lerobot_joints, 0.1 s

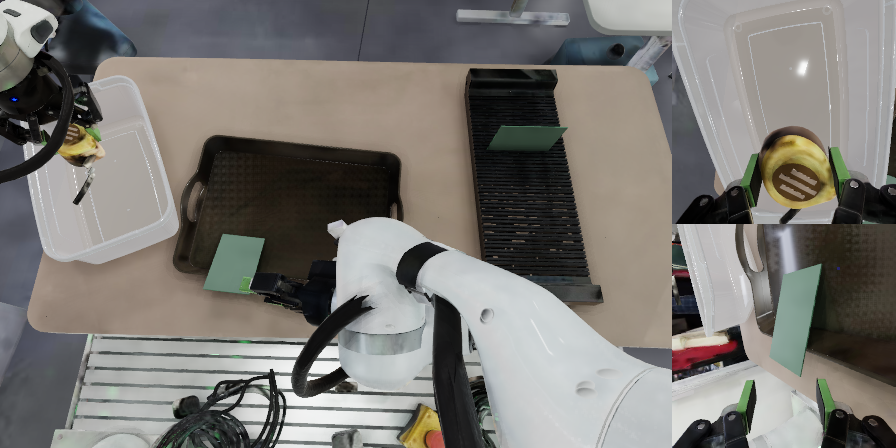R joints 87 10 -27 -132 141 154 -58, 300 150 73, 20 84 -51, -11 -49 -86, 55. L joints 4 -6 1 -124 1 119 -18, 515 451 166, 0 0 -100, 40 -92 0, 62. Camera 150 18 759, 37 1 -93, 3 -100 0
{"right_j1.pos": 87.0, "right_j2.pos": 9.8, "right_j3.pos": -26.9, "right_j4.pos": -132.1, "right_j5.pos": 141.4, "right_j6.pos": 154.0, "right_j7.pos": -57.8, "right_grip.pos": 66, "left_j1.pos": 3.6, "left_j2.pos": -6.3, "left_j3.pos": 0.9, "left_j4.pos": -123.9, "left_j5.pos": 1.0, "left_j6.pos": 118.5, "left_j7.pos": -18.3, "left_grip.pos": 74}

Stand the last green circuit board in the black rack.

{"right_j1.pos": 86.9, "right_j2.pos": 11.5, "right_j3.pos": -26.8, "right_j4.pos": -131.1, "right_j5.pos": 142.8, "right_j6.pos": 153.2, "right_j7.pos": -57.7, "right_grip.pos": 66, "left_j1.pos": 3.6, "left_j2.pos": -6.3, "left_j3.pos": 0.9, "left_j4.pos": -123.9, "left_j5.pos": 1.0, "left_j6.pos": 118.5, "left_j7.pos": -18.3, "left_grip.pos": 27}
